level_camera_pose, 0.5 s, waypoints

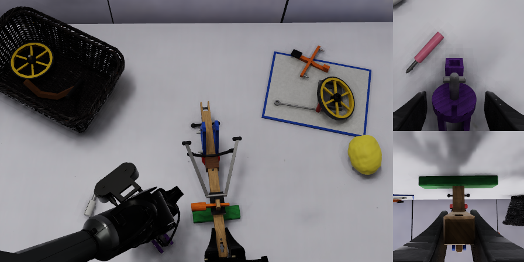R 44 878 176, -9 49 87, -100 0 -10, 18. L -94 884 210, -13 98 16, 76 0 65, 53. Camera 931, 0 92 40, 100 0 0
R511720294491549587400500490018 L476721302487598516576500565053

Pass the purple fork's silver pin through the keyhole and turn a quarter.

R511720294491549587400500490000 L476724303487598515575500566013
